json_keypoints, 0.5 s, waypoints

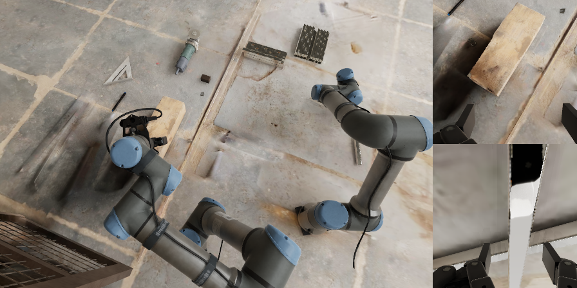R 499 -698 39, -37 -40 -84, 74 -67 0, 56. L 375 368 429, 46 0 -89, 1 -100 0, 88. Camera -8 183 1269, 36 -7 -93, -19 -98 0
{"right": {"points": [542.5, -649.2, 139.9, 470.4, -672.0, 39.3, 526.8, -723.1, 39.2]}, "left": {"points": [319.2, 367.6, 534.8, 375.3, 314.4, 428.4, 374.7, 422.0, 428.7]}}

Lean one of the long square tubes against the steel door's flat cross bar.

{"right": {"points": [541.2, -650.6, 136.9, 489.6, -692.6, 36.6, 504.5, -706.1, 36.6]}}
